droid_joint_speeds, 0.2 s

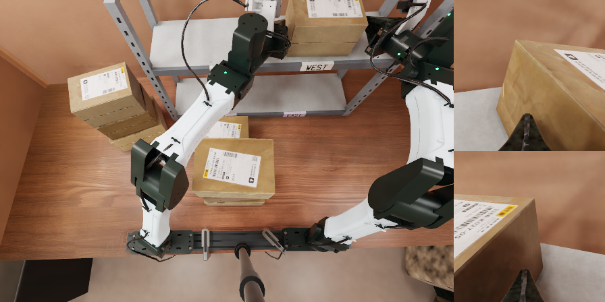R joints -21 106 98 -6 -47 -3, 531 -340 374, 89 44 -14, 42 -90 -15, 0. L joints -34 122 113 3 3 -19, 534 -126 373, 80 -59 -11, -54 -79 30, 0. Camera 50 10 786, 33 3 -94, -2 -100 -4

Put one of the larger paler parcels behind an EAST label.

[-0.03, -0.49, -0.64, 0.17, 0.38, -0.32, 1.00, 0.08, -0.51, -0.57, -0.17, 0.12, 0.19, 1.00]
